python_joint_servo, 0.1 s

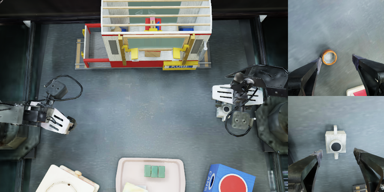R joints -26 -16 52 12 57 -113, 59 -265 67, -18 3 -98, 15 99 0, 54. L joints -1 -35 67 12 37 -71, 20 269 67, 10 -35 -93, -48 -84 26, 58. Camera -147 20 976, 26 -1 -96, -2 -100 0
right.servo_j([-0.445, -0.281, 0.903, 0.217, 0.988, -1.974])
right.gripper.move(0.054)
left.servo_j([-0.010, -0.619, 1.166, 0.203, 0.652, -1.238])
left.gripper.move(0.058)

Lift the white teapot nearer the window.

right.gripper.move(0.055)
left.servo_j([-0.139, -0.583, 1.151, 0.319, 0.740, -1.368])
